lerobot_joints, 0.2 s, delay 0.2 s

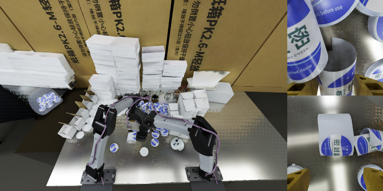R joints 55 111 84 -44 -11 -27, 224 67 79, 3 37 -93, 99 -10 -1, 64. L joints -28 130 102 -69 13 -8, 340 88 25, -21 -14 -97, -30 -93 20, 41. Camera -95 18 826, 66 1 -75, -2 -100 -3
{"right_j1.pos": 55.2, "right_j2.pos": 111.0, "right_j3.pos": 83.8, "right_j4.pos": -43.7, "right_j5.pos": -10.8, "right_j6.pos": -27.1, "right_grip.pos": 67, "left_j1.pos": -27.9, "left_j2.pos": 129.8, "left_j3.pos": 102.2, "left_j4.pos": -69.4, "left_j5.pos": 12.8, "left_j6.pos": -8.4, "left_grip.pos": 43}

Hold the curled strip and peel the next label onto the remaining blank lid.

{"right_j1.pos": 55.2, "right_j2.pos": 111.1, "right_j3.pos": 83.8, "right_j4.pos": -43.7, "right_j5.pos": -10.8, "right_j6.pos": -27.1, "right_grip.pos": 68, "left_j1.pos": -28.0, "left_j2.pos": 129.8, "left_j3.pos": 101.9, "left_j4.pos": -69.1, "left_j5.pos": 12.8, "left_j6.pos": -8.5, "left_grip.pos": 26}
